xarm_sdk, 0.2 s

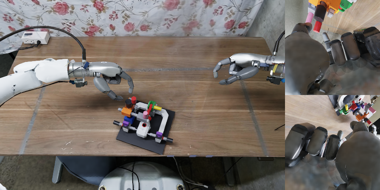R 493 -286 262, -31 66 -68, -95 -21 23, 26, tips -51 -136 238, -49 -170 238, -18 -133 140, 0 -134 138, 15 -145 126. L 450 60 229, -47 -49 -73, 71 -70 1, 31, tips -62 144 219, -63 185 220, -27 150 121, -12 153 121, 8 162 108. Camera 32 1 866, 55 -1 -84, -1 -100 0
right.set_servo_cartesian([492.8, -285.6, 262.5, 161.4, 44.2, -90.5])
right.set_gripper_position(234)
right.move_thumb(-50.7, -135.6, 238.3)
right.move_index(-48.9, -169.9, 237.9)
right.move_middle(-18.1, -133.4, 139.5)
right.move_ring(0.3, -133.8, 137.7)
right.move_little(15.0, -144.5, 125.8)
left.set_servo_cartesian([449.5, 60.4, 228.6, 179.1, 43.0, 44.6])
left.set_gripper_position(282)
left.move_thumb(-62.3, 143.7, 219.1)
left.move_index(-63.5, 185.3, 219.8)
left.move_middle(-27.4, 149.7, 120.9)
left.move_ring(-11.7, 152.8, 120.8)
left.move_little(7.7, 162.3, 108.2)

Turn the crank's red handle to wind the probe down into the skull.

right.set_servo_cartesian([492.8, -285.6, 262.5, 161.3, 44.1, -90.5])
right.set_gripper_position(254)
right.move_thumb(-50.3, -136.4, 238.1)
right.move_index(-48.9, -169.7, 237.8)
right.move_little(14.9, -144.7, 125.8)
left.set_servo_cartesian([444.6, 46.0, 226.4, 179.2, 43.1, 44.2])
left.set_gripper_position(290)
left.move_middle(-27.4, 149.8, 120.8)
left.move_ring(-11.7, 152.7, 120.9)
